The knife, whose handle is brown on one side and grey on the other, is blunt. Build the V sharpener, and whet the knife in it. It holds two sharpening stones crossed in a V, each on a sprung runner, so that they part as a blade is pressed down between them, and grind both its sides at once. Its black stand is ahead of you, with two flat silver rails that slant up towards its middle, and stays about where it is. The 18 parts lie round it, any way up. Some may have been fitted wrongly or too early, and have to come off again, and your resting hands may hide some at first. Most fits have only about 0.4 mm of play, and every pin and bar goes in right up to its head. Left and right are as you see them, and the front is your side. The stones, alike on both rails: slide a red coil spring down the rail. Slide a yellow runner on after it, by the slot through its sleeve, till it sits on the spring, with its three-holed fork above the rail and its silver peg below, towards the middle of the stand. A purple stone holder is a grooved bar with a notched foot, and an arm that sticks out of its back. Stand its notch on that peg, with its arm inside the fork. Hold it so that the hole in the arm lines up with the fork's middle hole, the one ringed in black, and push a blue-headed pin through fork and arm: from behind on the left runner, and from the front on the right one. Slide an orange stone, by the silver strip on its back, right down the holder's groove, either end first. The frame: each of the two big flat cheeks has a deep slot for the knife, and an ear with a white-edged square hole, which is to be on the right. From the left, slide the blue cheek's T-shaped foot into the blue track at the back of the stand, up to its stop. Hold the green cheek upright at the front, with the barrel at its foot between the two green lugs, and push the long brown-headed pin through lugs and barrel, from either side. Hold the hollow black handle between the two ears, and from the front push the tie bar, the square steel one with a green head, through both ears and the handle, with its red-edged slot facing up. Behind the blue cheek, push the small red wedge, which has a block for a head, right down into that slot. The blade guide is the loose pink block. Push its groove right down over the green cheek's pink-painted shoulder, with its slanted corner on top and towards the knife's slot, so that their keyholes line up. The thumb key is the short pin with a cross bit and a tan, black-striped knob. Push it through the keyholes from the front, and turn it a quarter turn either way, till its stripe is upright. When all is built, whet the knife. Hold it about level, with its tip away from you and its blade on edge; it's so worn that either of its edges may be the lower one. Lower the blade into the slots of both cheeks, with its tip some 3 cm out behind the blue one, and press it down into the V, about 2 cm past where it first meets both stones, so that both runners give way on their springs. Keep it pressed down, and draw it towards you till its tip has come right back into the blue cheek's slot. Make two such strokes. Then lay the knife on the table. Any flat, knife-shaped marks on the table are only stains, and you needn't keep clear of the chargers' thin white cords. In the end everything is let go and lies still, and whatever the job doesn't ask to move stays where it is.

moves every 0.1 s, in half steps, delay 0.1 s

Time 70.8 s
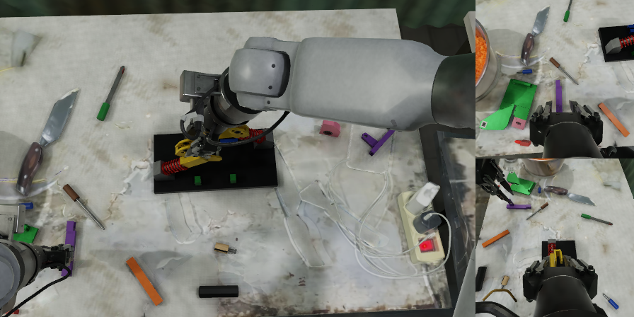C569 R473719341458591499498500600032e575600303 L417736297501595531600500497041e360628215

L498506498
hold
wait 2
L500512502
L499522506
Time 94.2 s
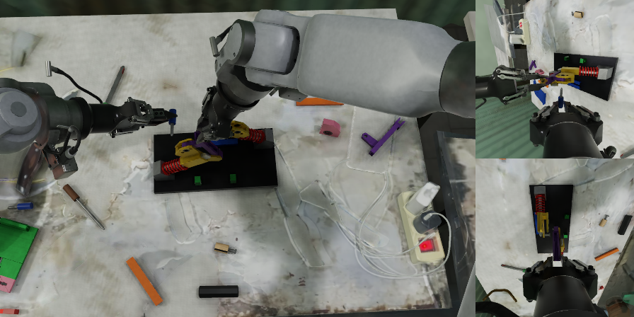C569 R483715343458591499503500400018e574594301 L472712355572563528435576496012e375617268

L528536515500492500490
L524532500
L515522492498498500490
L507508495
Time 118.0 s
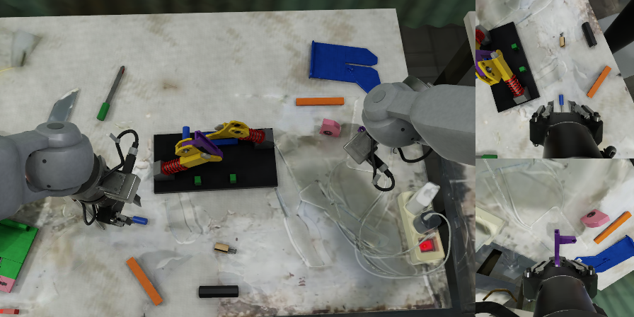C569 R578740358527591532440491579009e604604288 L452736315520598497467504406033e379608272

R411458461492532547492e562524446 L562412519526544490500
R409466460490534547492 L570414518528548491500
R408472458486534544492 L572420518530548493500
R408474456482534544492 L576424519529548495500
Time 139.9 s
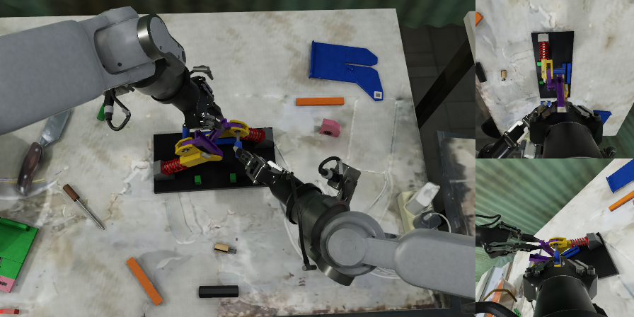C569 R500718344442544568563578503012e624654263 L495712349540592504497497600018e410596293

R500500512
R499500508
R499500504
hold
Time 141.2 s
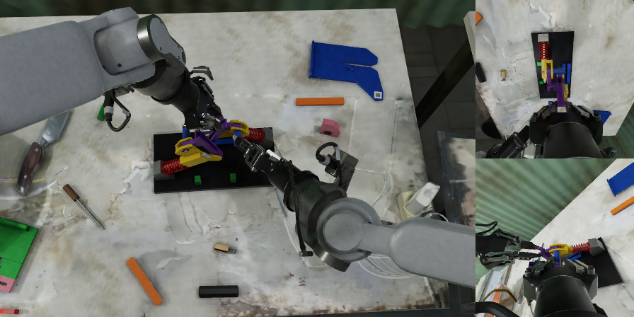C569 R500718350443545569563578502012e622655266 L495712349540592504497497600018e410596293

R501498504
R501498504
R503500505
R503500505
R501498504
R501498504
R503500505
R503500505
R501498504
R501500504
R503500505
R503500505502500500514 L500500498498500500515
R503500505502500500510 L500500498498500500515
R503498505500502500508 L500500500500500500512
L499502506
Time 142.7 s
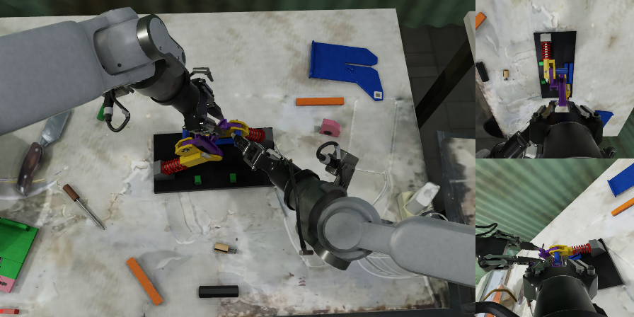C569 R500718350443544569563578502021e622655266 L495712348540592502497499600029e409595293

L499500508
L498500510
L498500510
L498500510
L498500510
L498500510
L499500508
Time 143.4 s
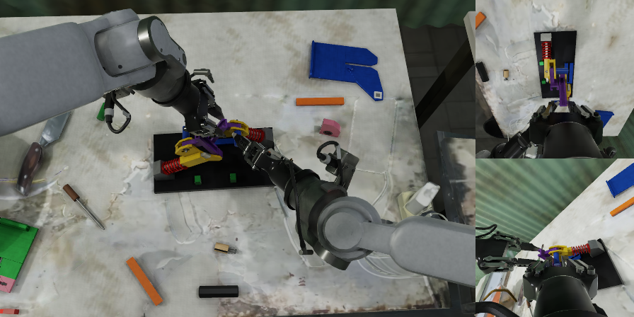C569 R500718350443545569563578501021e622655266 L496712348540592503497498600031e409596293

L499500506
hold
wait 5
R508494491 L494488501
R514488480 L488474500
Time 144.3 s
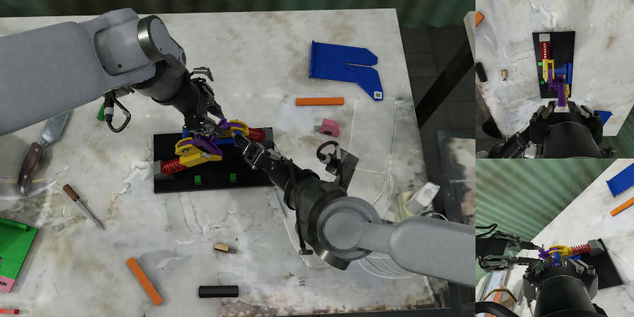C569 R500718350443544569563578501021e623654265 L495712349540592503497498600031e409595292

R529484474501496494517 L478452498500502498500
R538482470502494488517 L473438493501506496500
R553486487503486468512 L466418488506516491500
R559492500504476452500 L459402479509524485500
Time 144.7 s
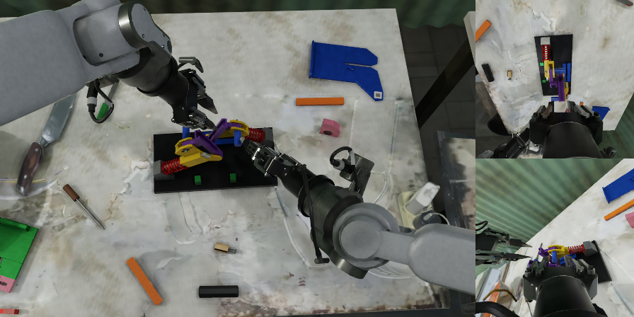C569 R507715345444549567569573504036e627649260 L491702348542591502501497600031e405591287

R569492526507468444500 L456394470514530480500
R571500536506464440500e507474493 L459392465517536474500
R576504552506462440500e499486506 L464402463519536473500
R574506555503460444500 L469412468520534475500
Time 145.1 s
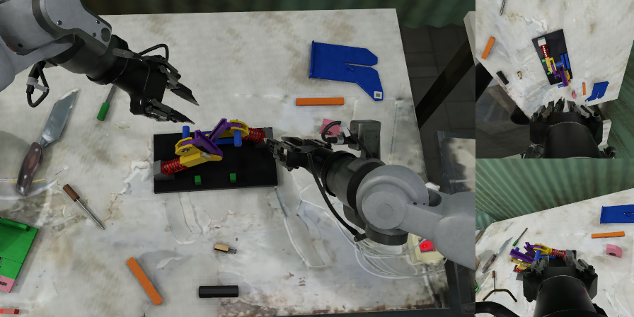C569 R518716348453568555588539527037e629641259 L483682341556583499524485596031e392588275

R569510558501458447500 L479430470516528478500e459506454
R567512560499456449500 L484444477513522482500
R569518560496454453500 L487466484510514488500
R570518563494452452500 L489478492507508493500
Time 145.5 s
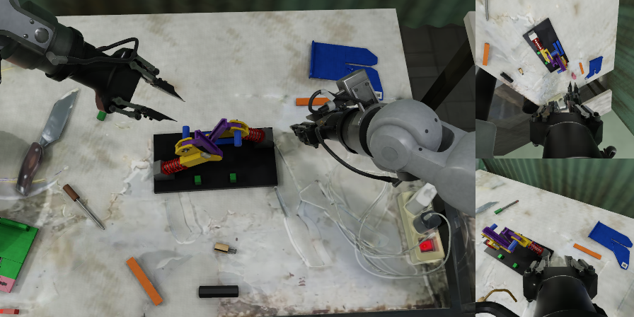C569 R529719357464584541582507557037e625633268 L479669336567574496538470588031e384590266

R584524565492448450500e415344591 L497488493503506496500
R589520572492446452500e409392580 L498494498
R584530567487448457500
R572534563486448461500
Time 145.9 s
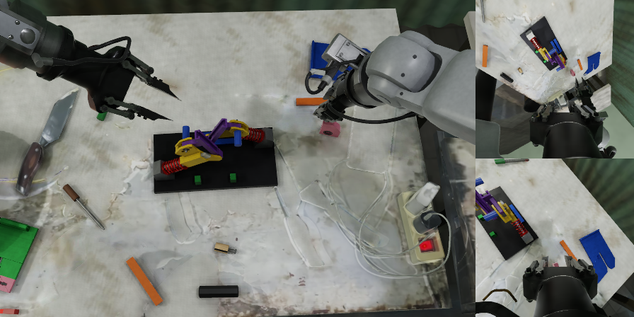C569 R541725367480595523551490585037e609609285 L478667335568573496540467586031e382591265

R567536560485452467500
R562538553484456473500e402502564
R554540542488466478500e420518551
R545536532489472482500
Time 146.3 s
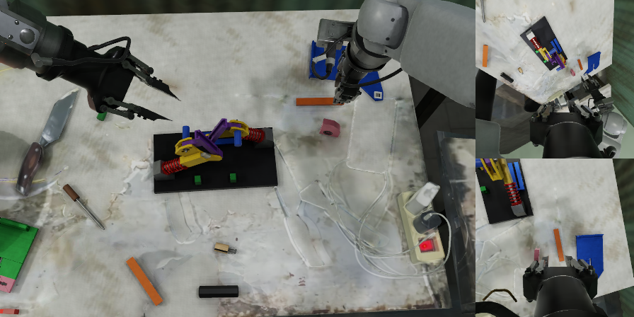C569 R551733376495600508515493599037e589605299 L478667335568573496540467586031e382591265

R529528519492482488500
R520520514495490493500
R513510504
R510506502
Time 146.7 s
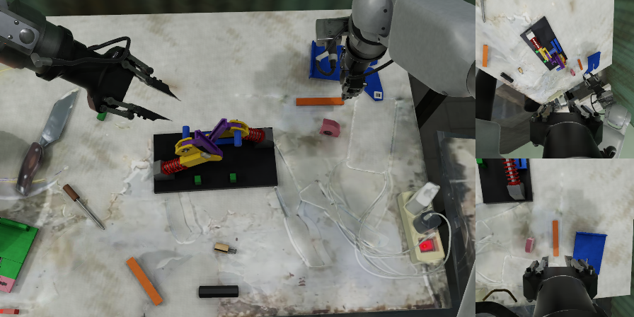C569 R555738379501600503502497600037e581609304 L478667335568573496540467586031e382591265

R508504499
R507504497
R507504497
R507504497
R507504497
R507504497
R505504497
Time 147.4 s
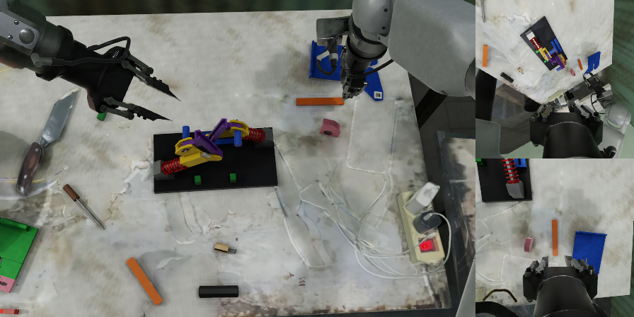C569 R555738379501600503501497600037e581610304 L478667335568573496540467586031e382591265

R505502497
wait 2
R502510500
R502522500
R502540500
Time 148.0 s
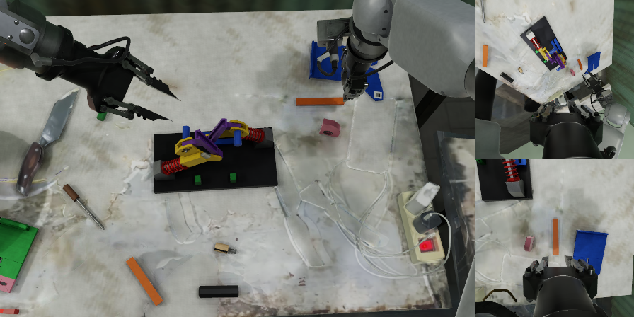C569 R556739379501600502502498600037e581611304 L478667335568573496540467586031e382591265

R500548502
R500546502
R497536504
R499522506
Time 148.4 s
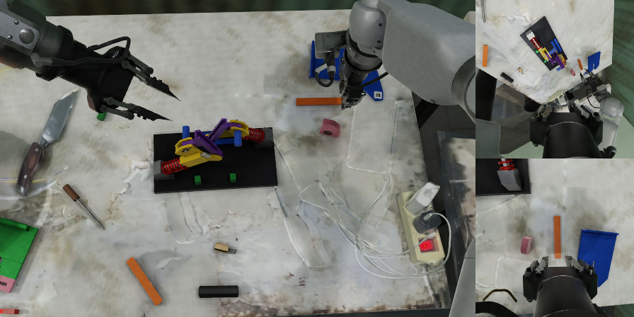C569 R556748378502600502502498600037e580617306 L478667335568573496540467586031e382591265

R497514506e504518501
R497506506502500500463e506512499
R500504500500502502463
R502500500500500500474
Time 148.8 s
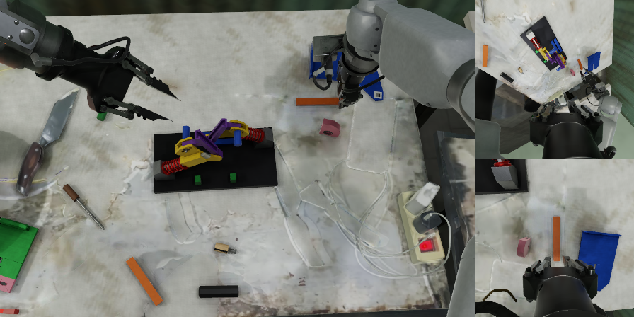C569 R556751379501600502501498600021e580619306 L478667335568573496540467586031e382591265

R500500500500500500486
R500500500500500500486
R500500500500500500486
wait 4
R500486500
R500474500
R509458516507496495490
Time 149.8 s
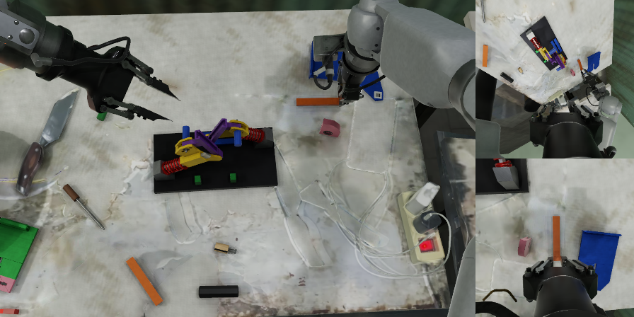C569 R556749379501600502501498600015e580618306 L478667335568573496540467586031e382591265

R520452528514490490490
R528444551525480484490
R533442569532472479490
R521438579536468480490e517468485
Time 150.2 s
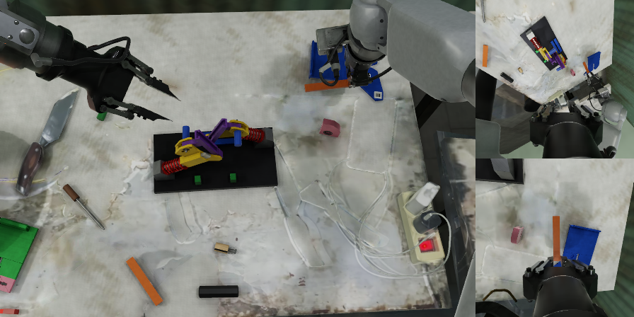C569 R561740388510598516490485598015e582611304 L478667335568573496540467586031e382591265

R513436581538464480490e519474485
R494432580537462484490
R483428578537462484490
R469426572537460484490
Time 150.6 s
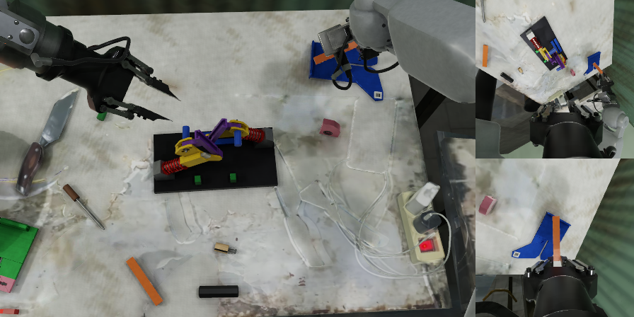C569 R563726405515588546461462584015e584605301 L478667335568573496540467586031e382591265

R458426566535458486490
R444426557535458488490e512486490
R437424550534458490490e516492491
R423428538532458493490
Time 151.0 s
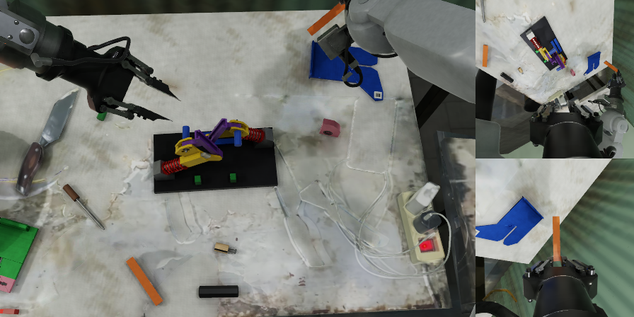C569 R554711419505571570434449556016e584600300 L478667335568573496540467586031e382591265

R418426531532458491490
R412428517532456491490
R407432509530456493490e512494492
R405436496527456495490e514498492
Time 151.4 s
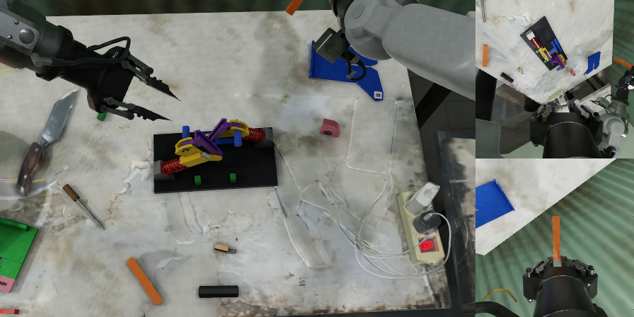C569 R537696425484553583419445519016e585598298 L478667335568573496540467586031e382591265

R405438486527456496490
R401444471525456494490
R404446465523456494490
R401452453523454494490e507496495
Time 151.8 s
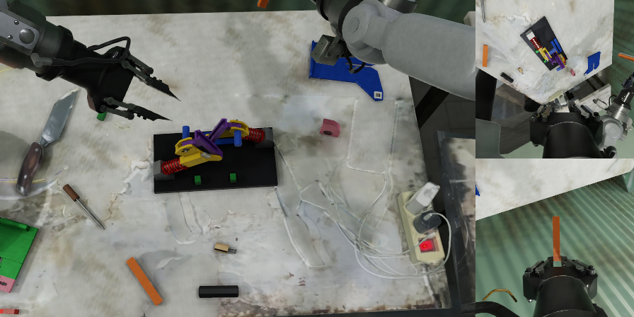C569 R517684421458538583416448482016e586597297 L478667335568573496540467586031e382591265

R404456445523456494490e509500495
R408462434521456495490
R411470426521454494490
R418474419521456494490
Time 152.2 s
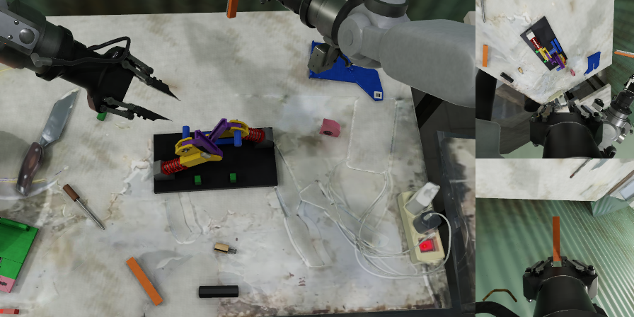C569 R497675409434528570426458447016e587596296 L478667335568573496540467586031e382591265

R422482410519456493490
R430490401517454493490e511504496
R436496398518454491490e515508496
R447506396515456492490
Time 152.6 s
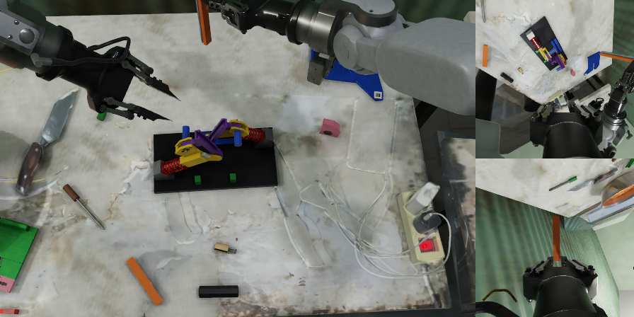C569 R482673389416524548447472420016e587595296 L478667335568573496540467586031e382591265

R450512390515456492490
R462524388514456488490
R471528385514456488490e510510500
R481532395514460490490e518520499
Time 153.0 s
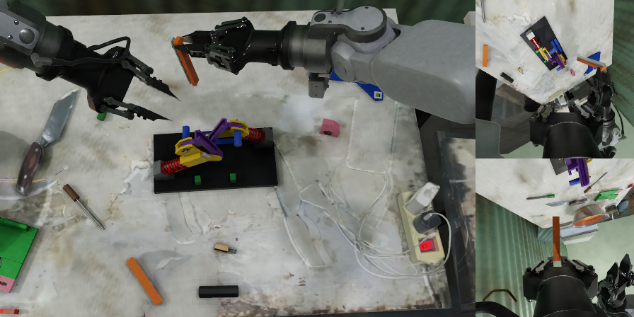C569 R473677366406527522474486405016e586595296 L478667335568573496540467586031e382591265

R490536405512464492490
R495536422508470491490
R498532439505476493490e510518504
R501524460505484495490e518524501
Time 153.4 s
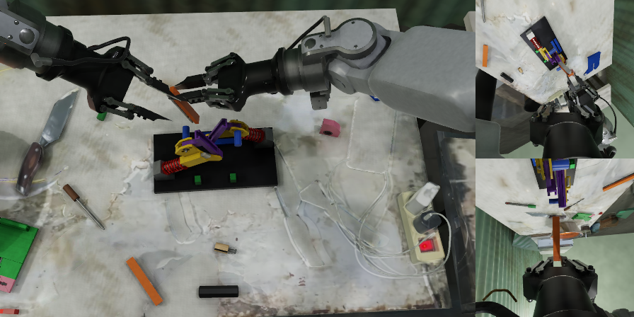C569 R472684348406533501497494400016e588597296 L478667335568573496540467586031e382591265

R500514476502492498490
R498504489
R499500496
hold
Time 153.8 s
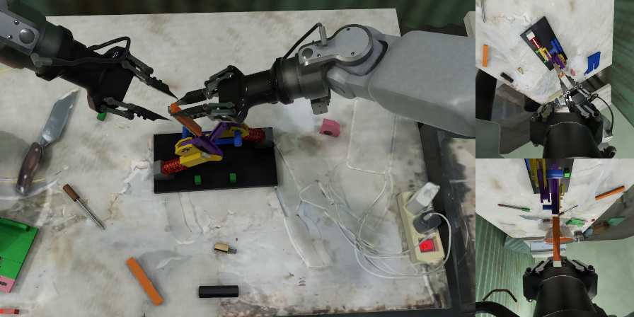C569 R472687344406535496503496400016e590600297 L478667335568573496540467586031e382591265

hold
R500504498500498502490
R504508499499496504490
R506508503
R503502505e516522499
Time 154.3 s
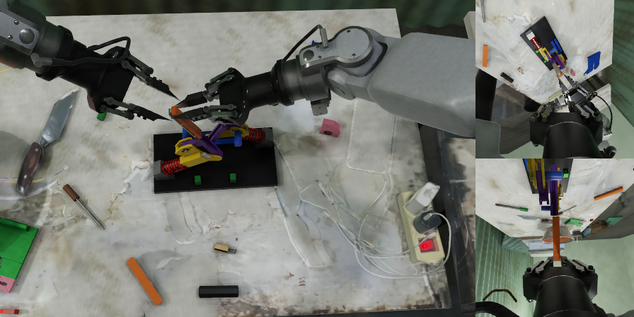C569 R472688343406533494505496400016e590601297 L478667335568573496540467586031e382591265

Re521520495
R500500502
hold
R500502502
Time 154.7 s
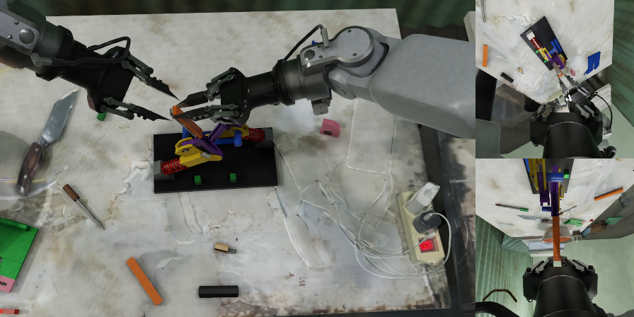C569 R473688343406533494505496400016e592604297 L478667335568573496540467586031e382591265

R500502502
R502504502e514518498
R502504502e517522497
R503504505
R504508503
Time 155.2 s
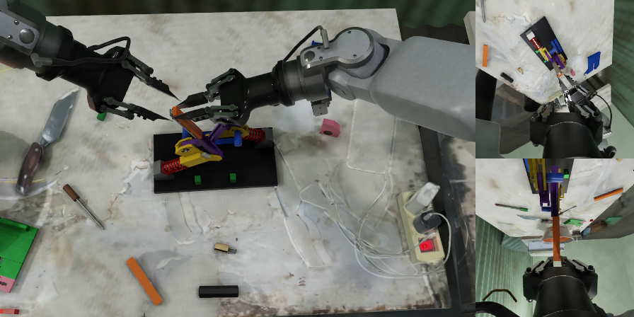C569 R472689343406533494505496400016e594606296 L478667335568573496540467586031e382591265

R506512503
R506512503
R506510503
R506510501
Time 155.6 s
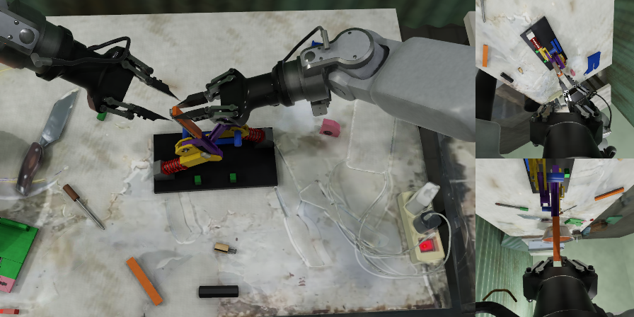C569 R472689343405532494505496400016e594607297 L478667335568573496540467586031e382591265

R506510501
R506510501
R506510501
R506510501
R504510501
R504510501
R504510501
R504510501
R504510501
R504510501
R504506501
R502502500
R500498500500500500490
R498496500
R498496500e509512497
R498496500e509512497
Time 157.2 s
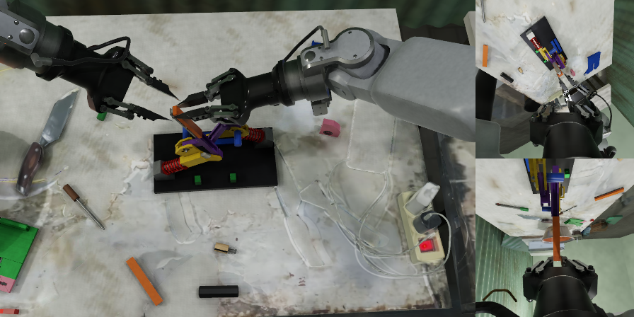C569 R472689343406533494505496400016e594607296 L478667335568573496540467586031e382591265

hold
hold
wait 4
R502498502498496500490
R504496503496492499490
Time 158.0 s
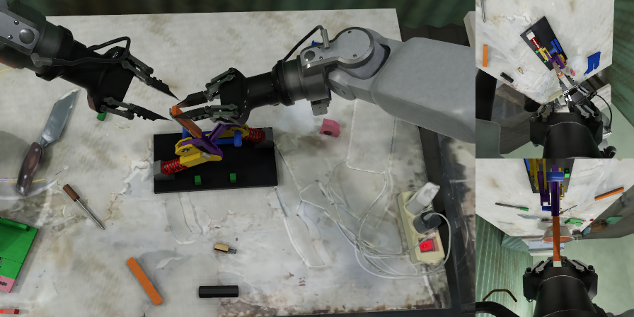C569 R472688343406532493506496400016e595608296 L478667335568573496540467586031e382591265

R503498507
R501498506
R500500500
hold
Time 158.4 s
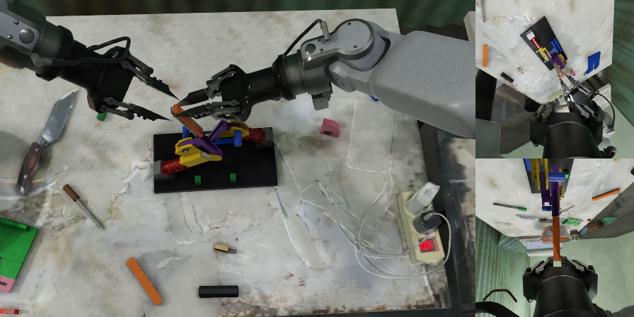C569 R473688344406533491508494400016e595609297 L478667335568573496540467586031e382591265

R500502498e506510499
R500502500e506512499
R500502500
R500502502
R502502502
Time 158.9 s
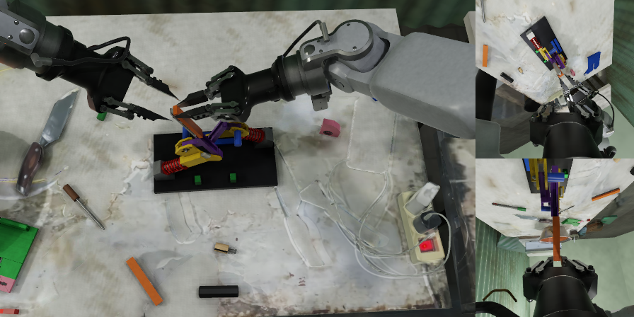C569 R473688343406532490508494401016e595610297 L478667335568573496540467586031e382591265

R504502503
hold
R504502501
R502506500
R502508500
R504508501
R504508503e506514499
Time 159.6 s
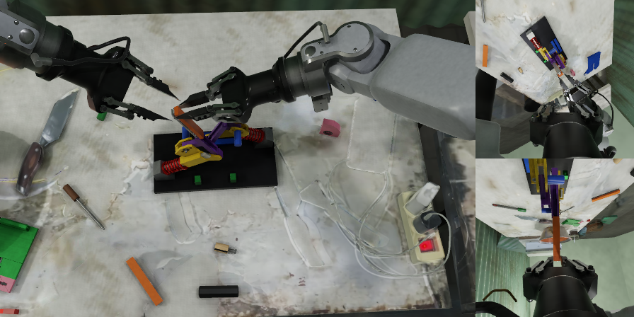C569 R473689343406532490508494401016e595611297 L478667335568573496540467586031e382591265

R504506503e506512499
hold
hold
hold
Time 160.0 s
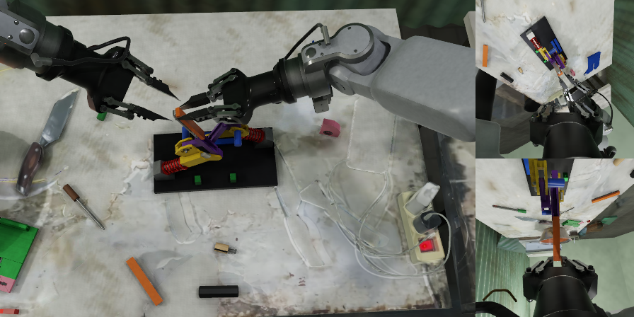C569 R474690343406533490508494401016e596613297 L478667335568573496540467586031e382591265

R504508501
R508518499
R513530498
R514536498
R514536498
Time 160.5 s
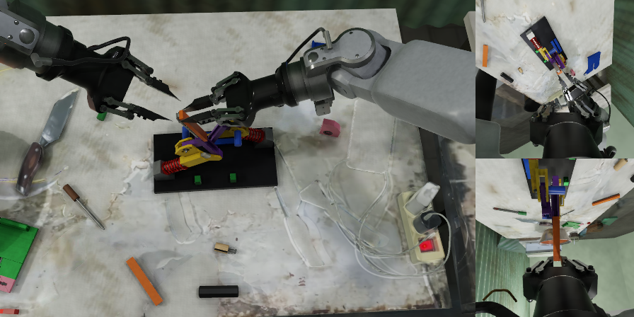C569 R475694343406532490508495401016e597615297 L478667335568573496540467586031e382591265

R514536498502500500490e513536498
R514538498e515540496
R514538500
R512534502
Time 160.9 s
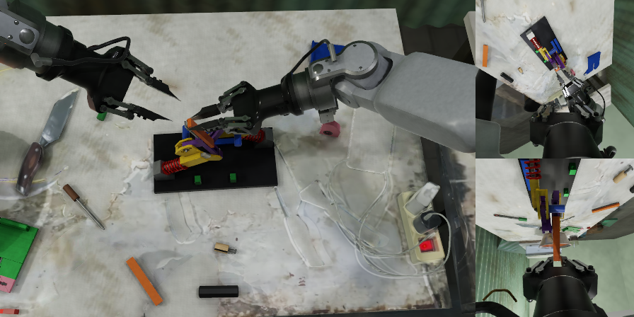C569 R478701343406532490509496400016e598621297 L478667335568573496540467586031e382591265

R512534500502500502490
R511530498e509534497
R509526497e511532496
R506514501
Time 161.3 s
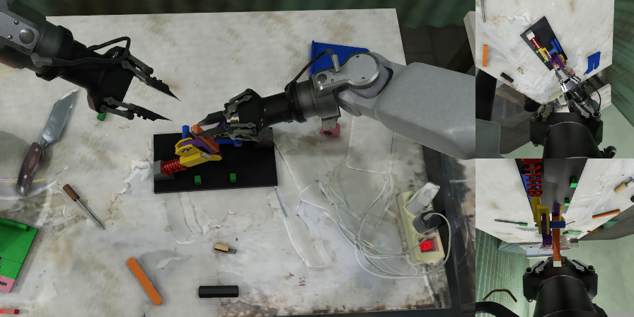C569 R480707343405531491509497400016e599626297 L478667335568573496540467586031e382591265

R504508501
R502504500
hold
hold
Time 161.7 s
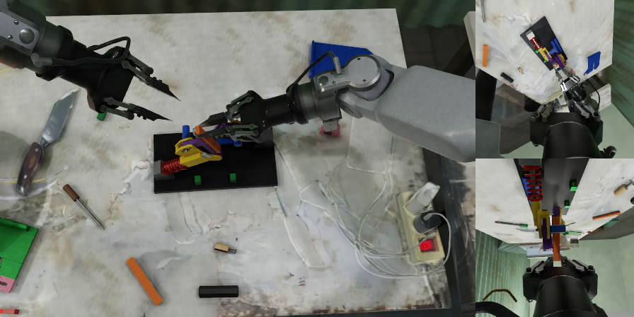C569 R480708343405531491508496400016e599628296 L478667335568573496540467586031e382591265

hold
R500502498500498498516
R500502498500500498516
R500502500500500500513
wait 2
